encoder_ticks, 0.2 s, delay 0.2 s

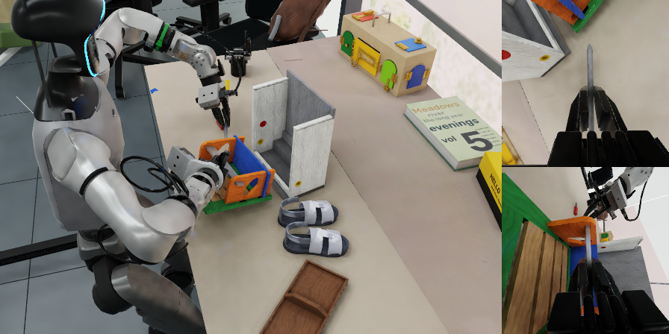R joints -60 -68 86 -28 -7 2 -10, 256 11 98, 39 86 -32, 41 15 90, 6. L joints -79 82 -97 5 -24 -13 -44, 296 194 59, 22 -40 -89, -92 23 -33, 8. Camera 159 -756 767, 16 73 -67, 98 -21 0
1369,1279,3023,1731,1966,2067,1939,6,1147,2977,944,2109,1770,1899,1543,8

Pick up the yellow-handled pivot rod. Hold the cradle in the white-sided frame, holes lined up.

1427,1361,2991,1846,1865,2044,1855,0,1168,2998,955,2017,1727,2059,1721,0
